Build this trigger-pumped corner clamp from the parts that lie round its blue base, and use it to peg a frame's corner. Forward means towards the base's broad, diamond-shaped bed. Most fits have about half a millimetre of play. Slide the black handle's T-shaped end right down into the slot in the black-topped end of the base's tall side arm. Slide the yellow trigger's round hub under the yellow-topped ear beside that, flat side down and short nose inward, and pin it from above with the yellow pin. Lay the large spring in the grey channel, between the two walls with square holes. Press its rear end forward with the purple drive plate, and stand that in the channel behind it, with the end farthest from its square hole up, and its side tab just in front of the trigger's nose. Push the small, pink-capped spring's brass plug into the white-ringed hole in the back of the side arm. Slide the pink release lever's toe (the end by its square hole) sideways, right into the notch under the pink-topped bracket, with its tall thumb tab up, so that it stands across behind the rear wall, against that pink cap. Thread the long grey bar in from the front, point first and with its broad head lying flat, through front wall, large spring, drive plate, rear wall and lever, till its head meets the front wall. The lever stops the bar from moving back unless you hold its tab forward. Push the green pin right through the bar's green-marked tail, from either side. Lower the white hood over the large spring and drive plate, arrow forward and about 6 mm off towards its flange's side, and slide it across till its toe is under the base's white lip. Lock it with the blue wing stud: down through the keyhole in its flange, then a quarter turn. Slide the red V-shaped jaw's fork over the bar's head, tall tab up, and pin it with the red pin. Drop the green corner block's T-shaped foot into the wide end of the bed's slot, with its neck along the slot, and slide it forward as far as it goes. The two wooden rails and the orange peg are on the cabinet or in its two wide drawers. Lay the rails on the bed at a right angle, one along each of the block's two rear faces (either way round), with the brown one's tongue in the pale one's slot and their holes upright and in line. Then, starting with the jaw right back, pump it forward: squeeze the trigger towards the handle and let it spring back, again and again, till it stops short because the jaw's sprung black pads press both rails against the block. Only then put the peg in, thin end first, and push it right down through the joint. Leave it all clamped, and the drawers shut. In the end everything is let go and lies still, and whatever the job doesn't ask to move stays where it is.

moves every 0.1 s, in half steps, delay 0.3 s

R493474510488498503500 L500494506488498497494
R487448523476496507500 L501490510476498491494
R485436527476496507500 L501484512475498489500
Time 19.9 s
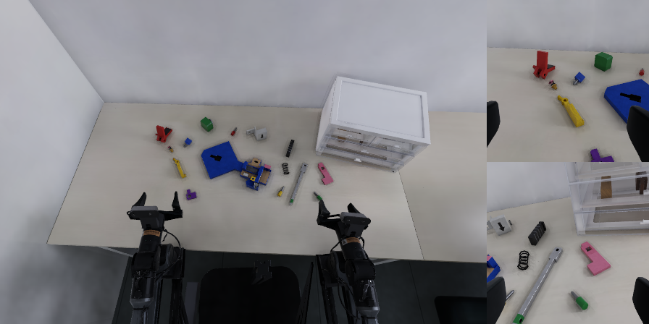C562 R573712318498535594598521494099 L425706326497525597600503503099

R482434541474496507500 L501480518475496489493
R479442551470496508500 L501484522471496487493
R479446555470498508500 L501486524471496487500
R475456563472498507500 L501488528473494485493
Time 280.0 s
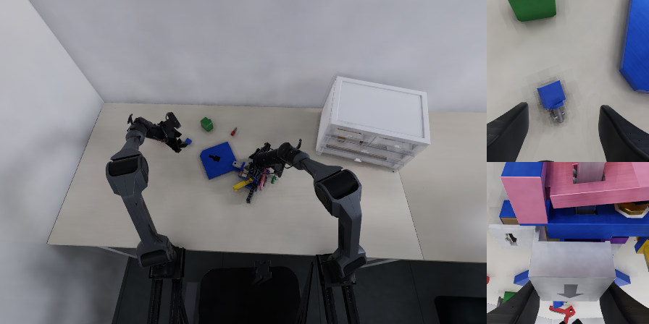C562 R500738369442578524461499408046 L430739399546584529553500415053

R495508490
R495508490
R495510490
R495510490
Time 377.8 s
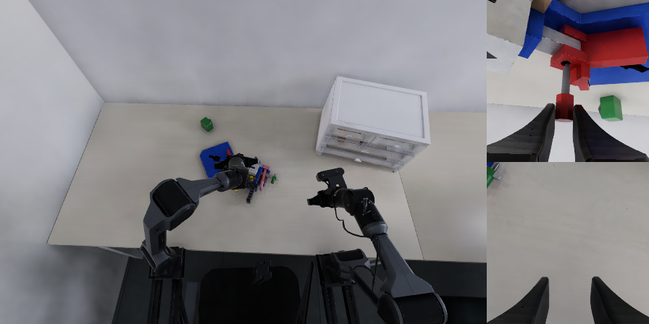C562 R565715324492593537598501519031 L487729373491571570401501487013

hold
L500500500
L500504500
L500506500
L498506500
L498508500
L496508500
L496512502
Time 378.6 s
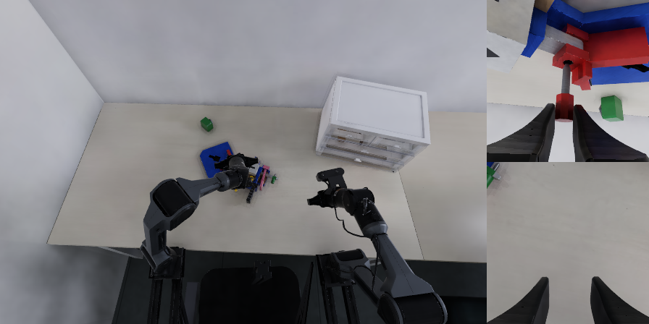C562 R565715324492593537598501519031 L487729373492571570401501487013

L496512500
L494518500
L494522500
L494522498
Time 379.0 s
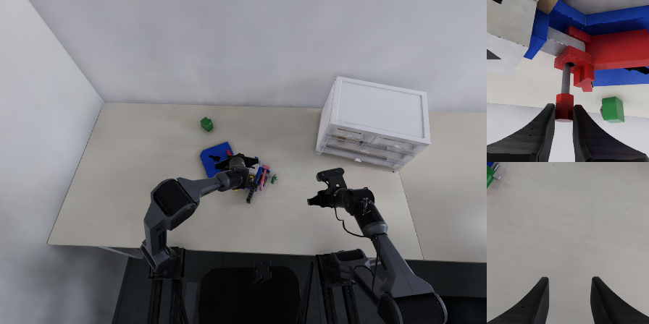C562 R565715324492593537598501519031 L487730373492571570401502487013

L496526496
L498524496
L498522498
L498522498
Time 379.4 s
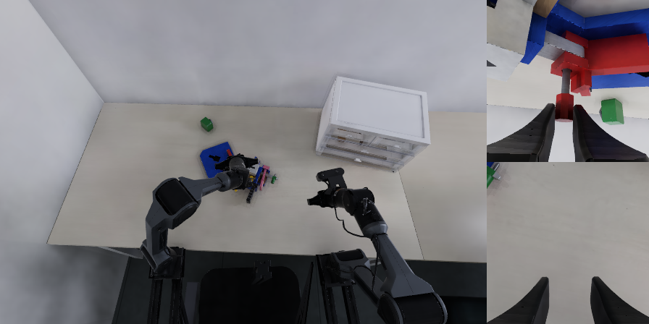C562 R565715324492593537598501519031 L487731374492571570401501487013

L498528496
L500500500500500500490
hold
hold
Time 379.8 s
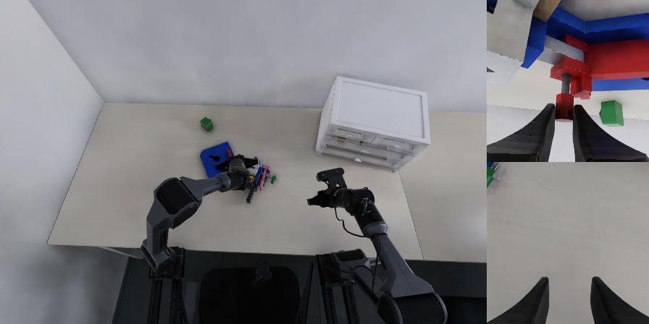C562 R565715324492593537598501519031 L487732374492571570401502486013

hold
L500506498
L500508498498502502490
L500508498
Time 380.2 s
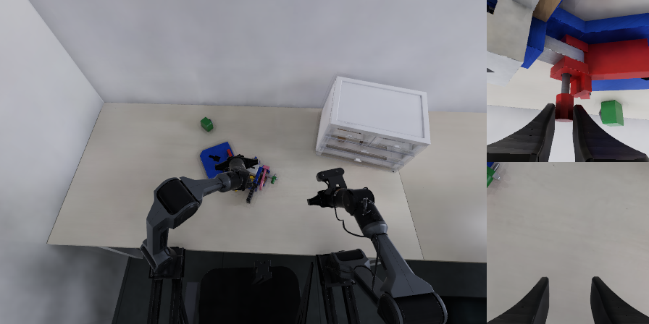C562 R565715324492593537598501519031 L487732374492570571401502486013

L500510496498504504490
L500516496
L500520496
L500526494
L500532494
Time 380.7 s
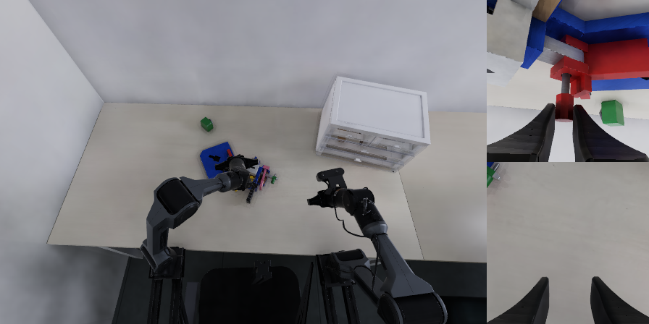C562 R565715324492593537598501519031 L487732374492570570401502487013

L500532494
L500500500500500500490
hold
hold
L502504500
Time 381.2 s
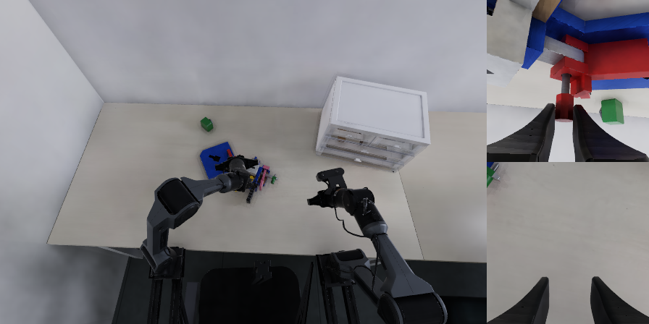C562 R565715324492593537598501519031 L487732374491569571401501487013

L502504500
L500506500498502496490
L496508500496502494490
L494508500494502490490
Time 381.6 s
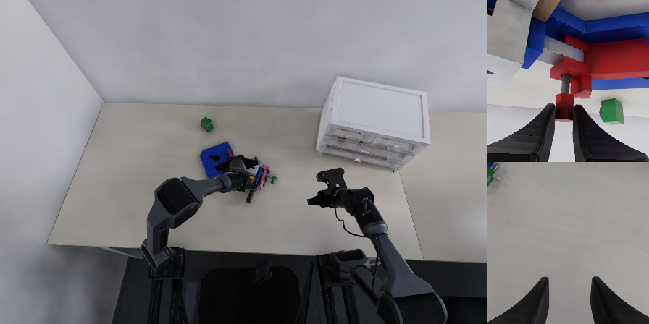C562 R565715324492593537598501519031 L487732374491570571401501487013

L494510500492502490490
L496512498496502492490
L496512496502502496490
L498514494508500500490
L500514492510500503490
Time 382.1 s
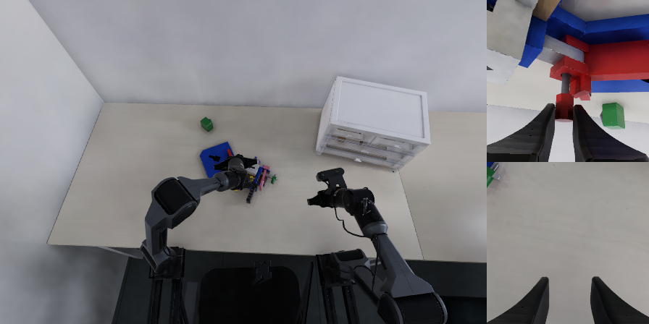C562 R565715324492593537598501519031 L487732374494571570401505487013

L502514492510500509490
L504514494509500514490
L504516498503500518490
L502516500497500518490
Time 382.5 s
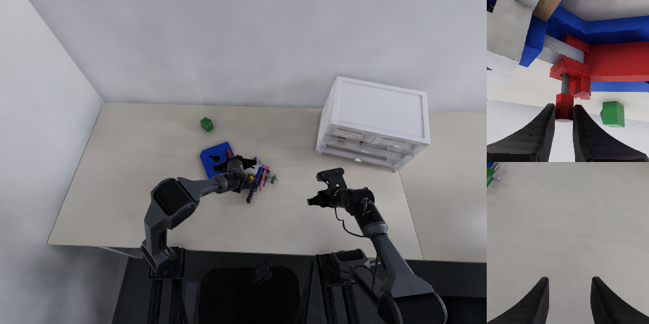C562 R565715324492593537598501519031 L486732373495569573401507487013

L504516502489502515490
L502516504483502511490
L498518504480502503490
L496518504480500497490
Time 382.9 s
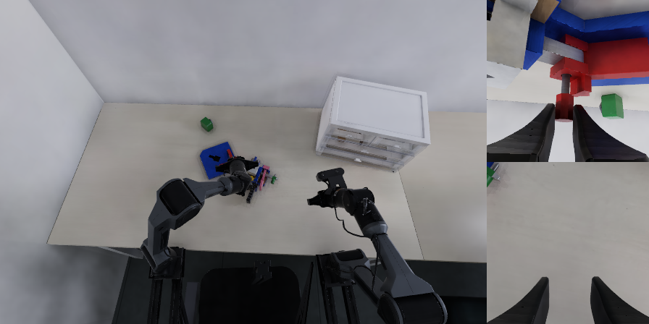C562 R565715324492593537598501519031 L487732373490566574401499487013

L494518502485500489490
L494520500489500485490
L496514498499500484490
L498510496505500486490
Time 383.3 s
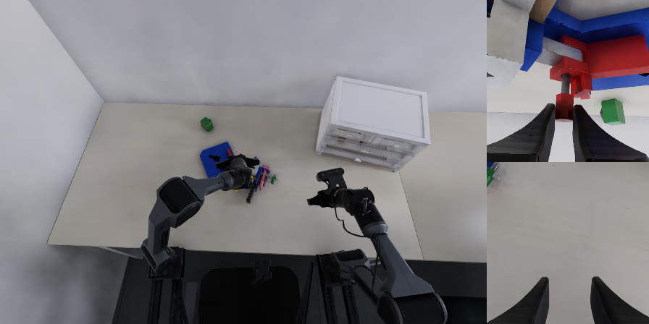C562 R565715324492593537598501519031 L487733374489573568401496488013

L500504496510500497490
L504500496510502507490
L504496498508502510490
L504496498506502508490
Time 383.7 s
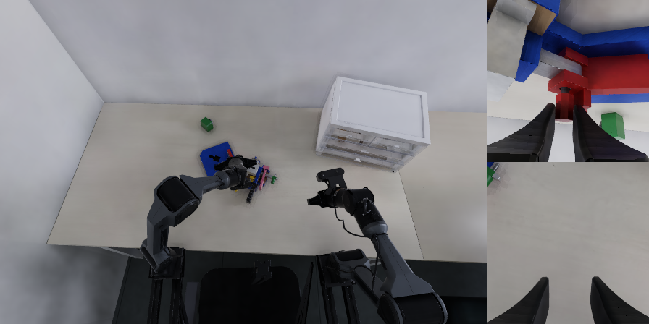C562 R565715324492593537598501519031 L486736374494574567401503487013

L502494500506500504490
L502492500
L502492500
L502492500
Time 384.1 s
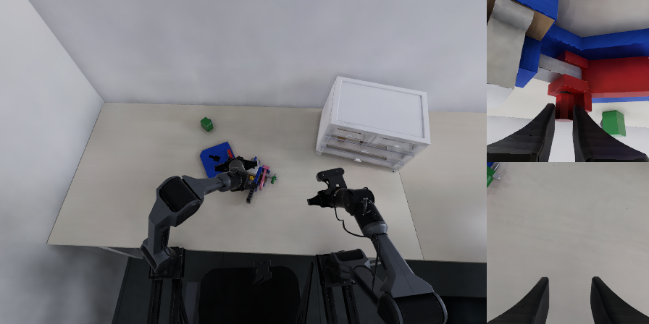C562 R565715324492593537598501519031 L487736374493572568401501488013

L502494500
L502494500
L500496500
hold
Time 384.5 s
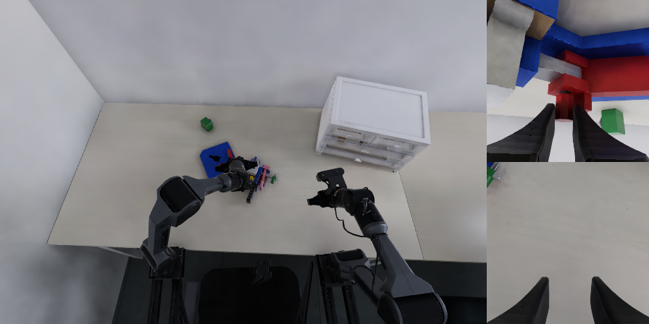C562 R565715324492593537598501519031 L487736373492572569401501488013

hold
hold
L498500502
L498506500
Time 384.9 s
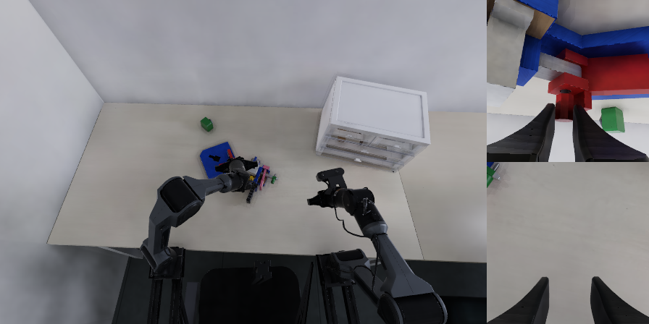C562 R565715324492593537598501519031 L487736373491571570401500488013

L500512498
L500512498
L502516498
L502520496
L502520496
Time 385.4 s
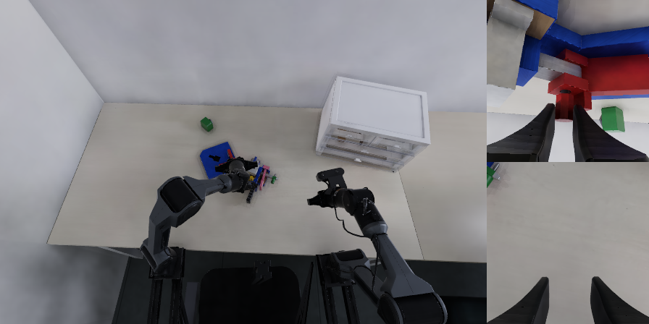C562 R565715324492593537598501519031 L487736373492570570401501488013

L502516496
L502516496
L502516496
L502516496
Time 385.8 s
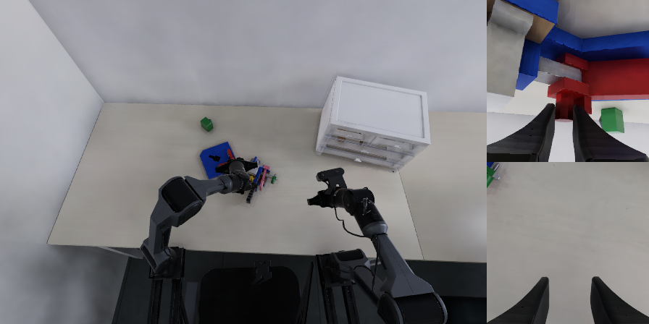C562 R565715324492593537598501519031 L487737373491570571401501487013

L502514496
L502514496
L502516496
L502514496
L502510498498502498514
L502504500500500500500
L500504500500500500506
L494500500
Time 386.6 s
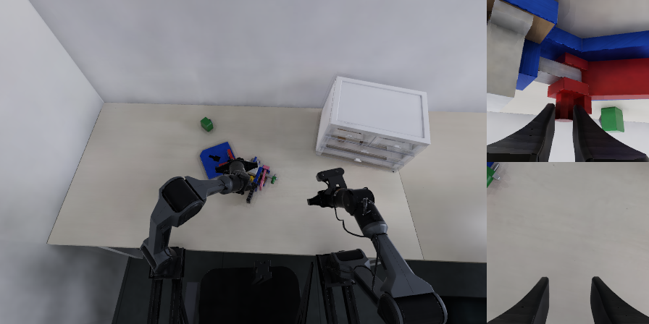C562 R565715324492593537598501519031 L487737373491569571401501487014

L492498500
L494498500
L494498500
L494498500
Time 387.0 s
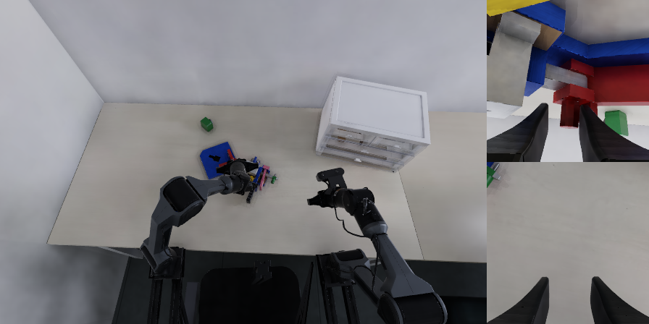C562 R565715324492593537598501519031 L488738373493570571401502488023

L494498500
L494498500
L494498500
L496498500
L496498500
L496500500
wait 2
R519502523508508496500 L499486488
R538502546514516493500 L499474476
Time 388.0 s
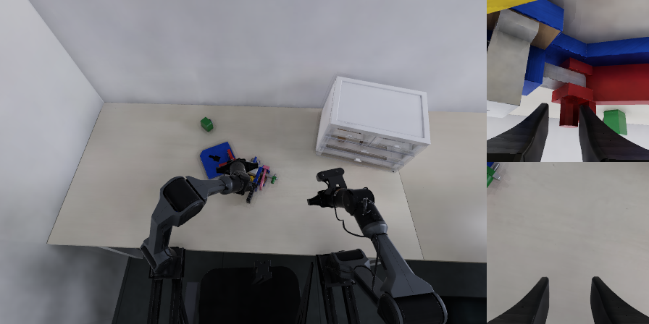C562 R565715324492593537598501519031 L487738373492570571401501488023

R549502562518522491500 L500466470
R555502567520522491507 L498450470502500494500
R560500569524522491507 L495436474505498490500
R562498571524522491500 L493428476507498488500
R564496571526522493505 L487430481507498486500
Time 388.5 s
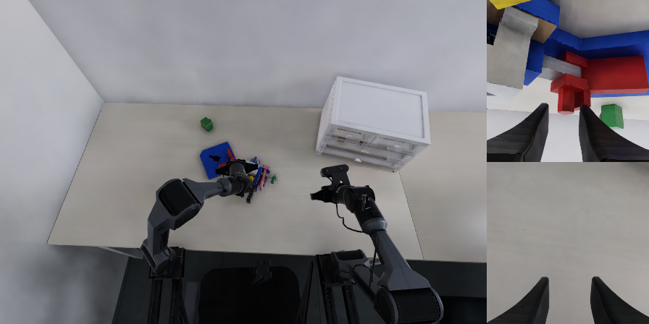C562 R571716330499591542599496511033 L487734370492569572401501488023

R566498569526520493505 L483434481507496484500
R568496569528520493500 L479436483507494482500
R544494548520512495500 L487458489503496486500
R546496546520512495500 L488476493499490484500
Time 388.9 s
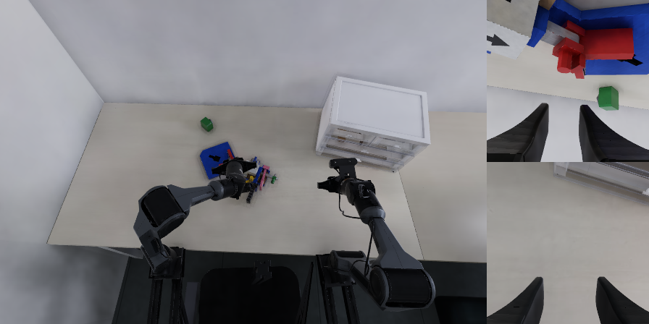C562 R580717339508587549600491499040 L486723367496567574401507488023

R555498549522512495500 L486490497497484482500
R567498559526514497500 L482494497495480478500
R546496544520510497500 L486496499495484484500
R546496542524508499508 L486502501495482482500
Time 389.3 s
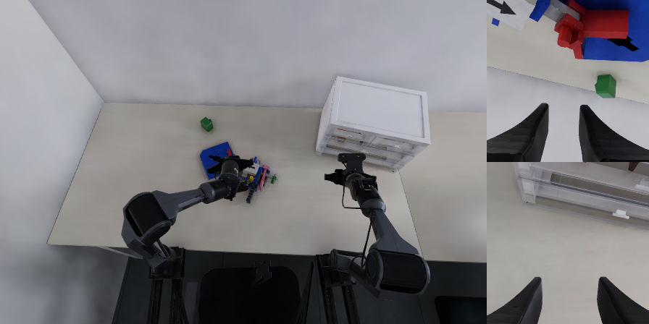C562 R590718348517580558599488487042 L483715365499564576402515486023

R554498547528508501508 L486508503493478480500
R567500555532508500500 L484510505491472476500
R571506554534506506505 L482514505489468475500
R571510552539504512500 L484514505489466473500
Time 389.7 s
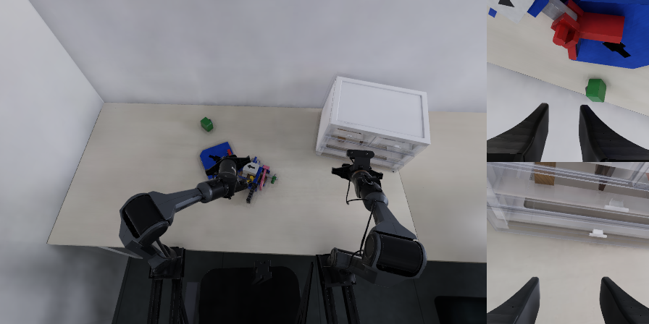C562 R599720355522573564597489479047 L481715365497566575405522477023

R550506542533502512500 L490512506493472476500
R523496529522498507500 L490516506491468474500
R507488518514498501500 L488518507490464470500
R501486512508498500500 L484520507488460469500
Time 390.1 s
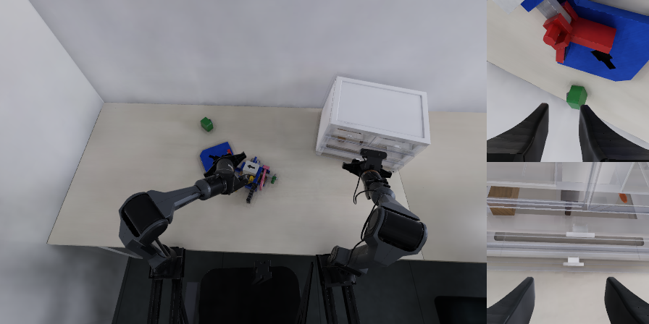C562 R612723362524563574596496472054 L477717365494570571413531461023

R498488508506498500500 L484520505488458467500
R500488506 L488520507488458467500
R500488508 L490520506488456467500
R500490506 L492520504488456467500
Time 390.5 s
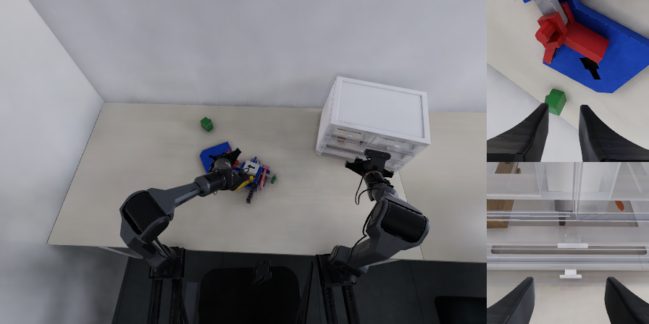C562 R614724364522560577596500472054 L474720365490575566427539444023

R500492506 L492520504490456466500
R500492504 L492518504490456466500
R500494504 L494518504490454468500
R502496502 L496516506490454468500
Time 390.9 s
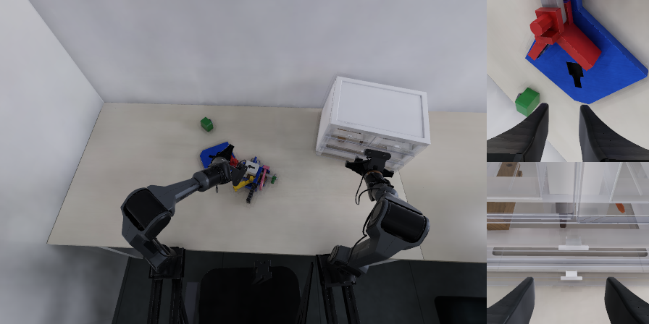C562 R614723365522559578596501473054 L471723365488580558448545427023

R500496502 L498516506492454468500
L498516506492454468500
L498516506492454466500
L498514506492454466500
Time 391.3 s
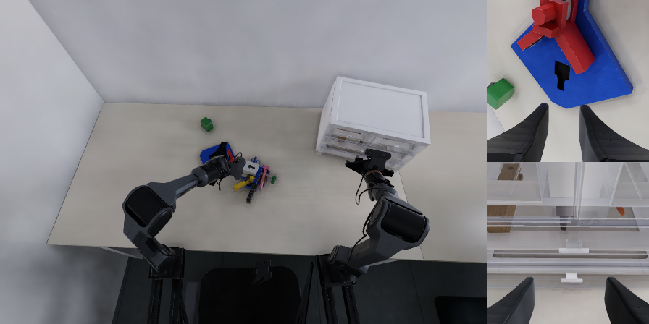C562 R614723365522558578596501473054 L468726365487585551474547416023

L500514506492454468500
L502512508492454468500
L504512508492454468500
L505510510492454468500
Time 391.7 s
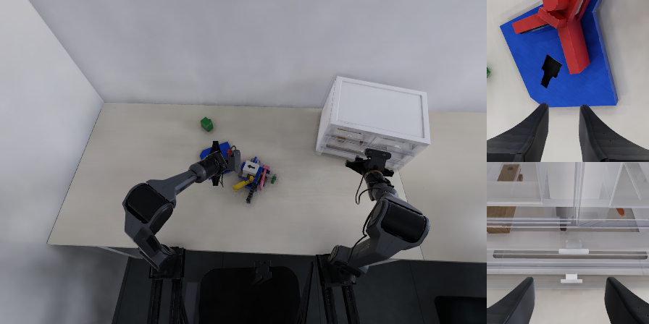C562 R614723365522558579596501473054 L466728365488589544502545411023

L505510510492454468500
L506510510492454470500
L507508512492452470500
L507508514492452470500
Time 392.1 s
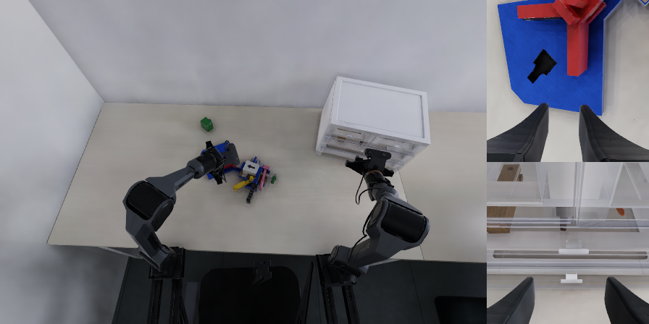C562 R614723365522558579596501473054 L466730365491592537530538413023

L507506514492452470500
L509506514492452470500
L509504516492452470500
L509504516494452470500
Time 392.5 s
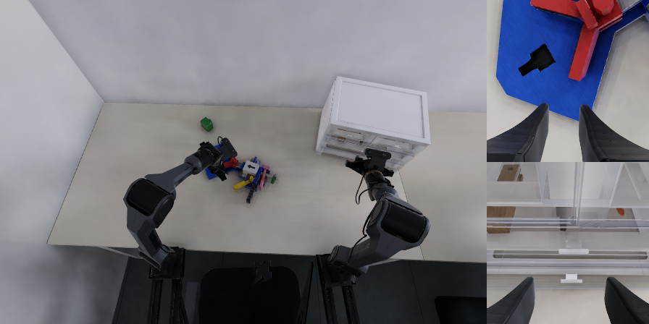C562 R614723365522558579596501473054 L465732365494595532552530420023

L509504518494452470500
L509502520494452470500
L511500523494452470500
L511498525494452470500
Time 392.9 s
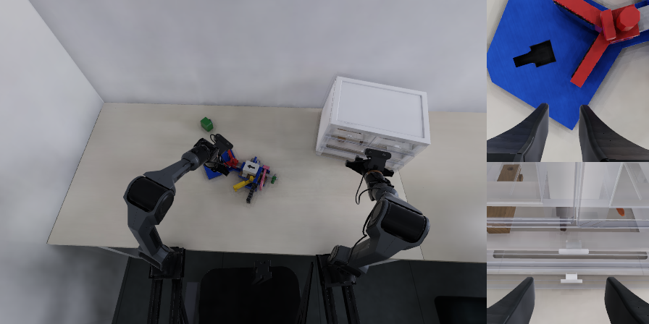C562 R614723365522558579596501473054 L466733366500597526576517437023

L511498525494452470500
L511496521497466478500
L509496518499480486500
L509496514502492492500
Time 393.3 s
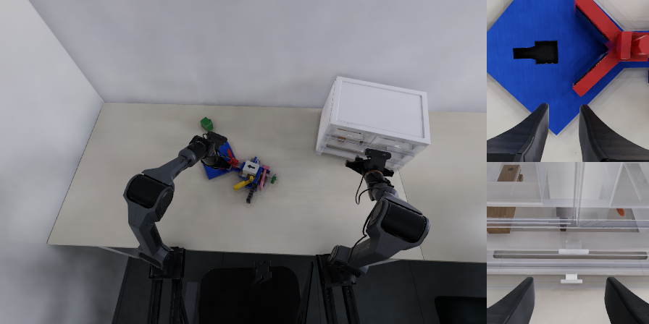C562 R614723365522558579596501473054 L466734367506597523589505455023

L507496512502494494500
L507498512504496496500
L507498512504496496500
L507498512502496496500
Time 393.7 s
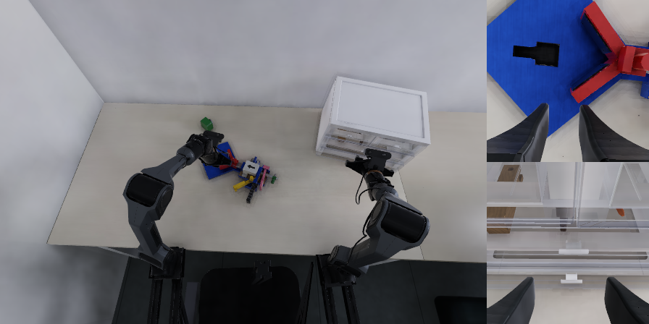C562 R614723365522558579596501473054 L467734368510597522594497467023

L505498510
L502498508
L500498504
hold
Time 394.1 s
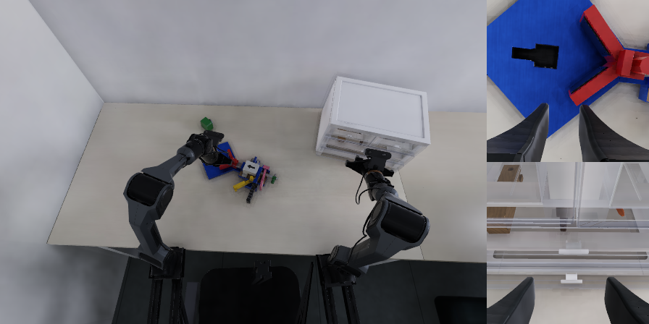C562 R614723365522558579596501473054 L467734369511597522595496468023

hold
L502500506498486492500
L503500510495472484500
L503498514493462478500
L501496516491458476500
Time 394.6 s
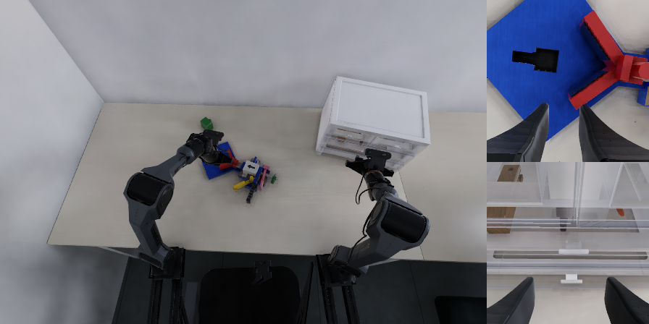C562 R614723365522558579596501473054 L467734369512597522595495469023

L501496516491458474500
L503496516489458475500
L503496518489458475500
L503494518489458475500
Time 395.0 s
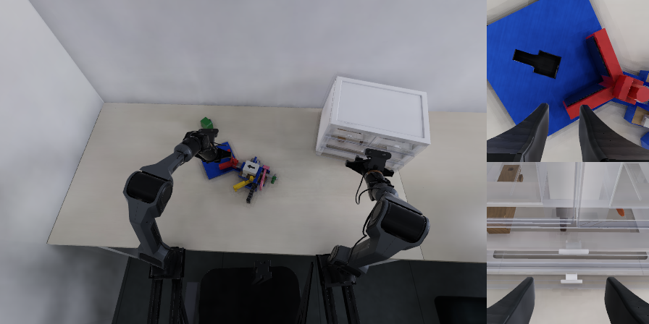C562 R614723365522558579596501473054 L468733372518596522598484490023

L501494518489458475500
L501492518489460475500
L501492522489460475500
L499490522489460475500
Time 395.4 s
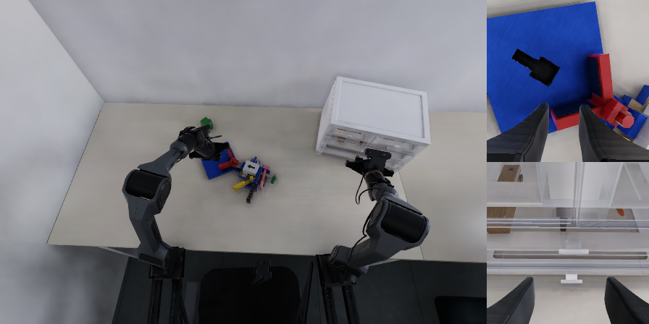C562 R614723365522558579596501473054 L468733375526594522594470515023

L499490522489460475500
L497490522487460475500
L497488524487460475500
L497488524487460473500
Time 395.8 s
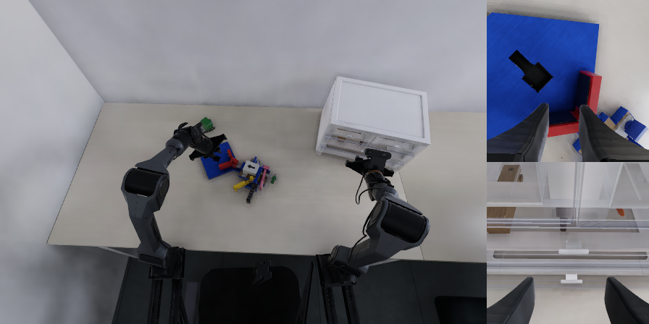C562 R614723365522558579596501473054 L468731379533592524585461536023

L497486524487460473500
L495486524487462473500
L495486524487462473500
L493484526486462471500
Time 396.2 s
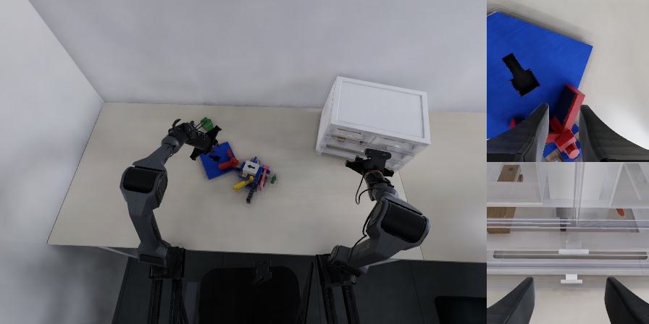C562 R614723365522558579596501473054 L468729384540587528564452560023

L491484526486462471500
L491482526486462471500
L489482527488464471500
L489480529488464469500
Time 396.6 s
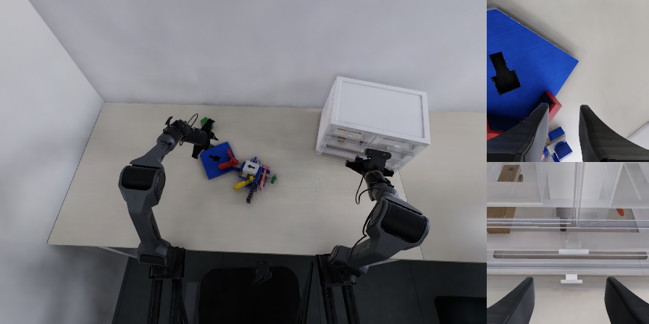C562 R614723365522558579596501473054 L466727389546583532541448575023

L488480531488464469500
L486478531488464469500
L484478531488464469500
L482476531488464469500
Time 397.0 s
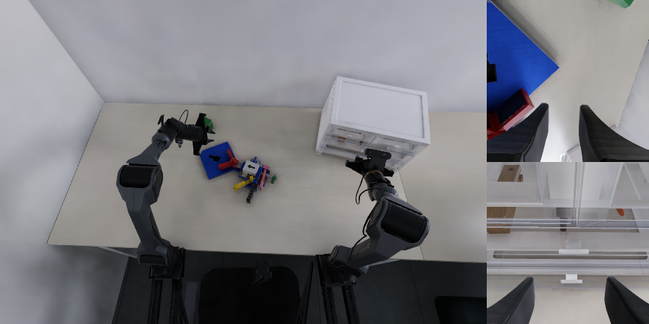C562 R614723365522558579596501473054 L464724395551577538514449585023

L480476533488464467500
L478476533488466467500
L476476533488466467500
L474474531488466467500
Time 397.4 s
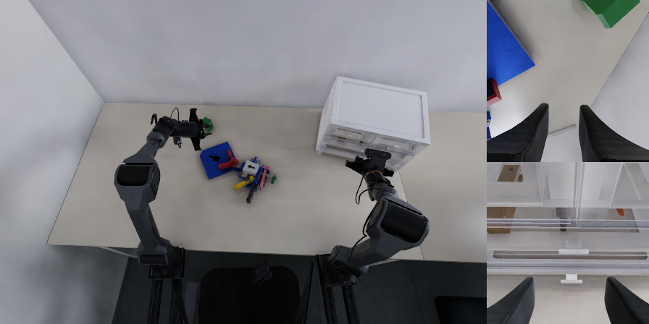C562 R614723365522558579596501473054 L461720401555571545486455588023

L474472531490466464500
L472472531490466464500
L470476534490468464500
L468480534490470464500
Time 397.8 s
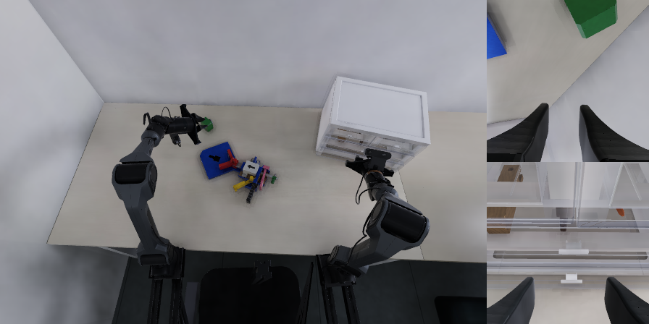C562 R614723365522558579596501473054 L456716407556564553460465585023

L472506531488474471508
L475528529487478475508
L487556525483488483526
L493572520483494487522
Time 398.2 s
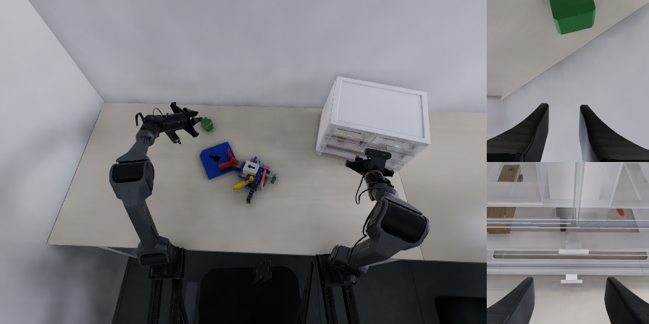C562 R614723365522558579596501473054 L450713414556556561439479576024

L497572516486498491511
L502564508488500495523
L506550502490502497522
L508538500494502496511
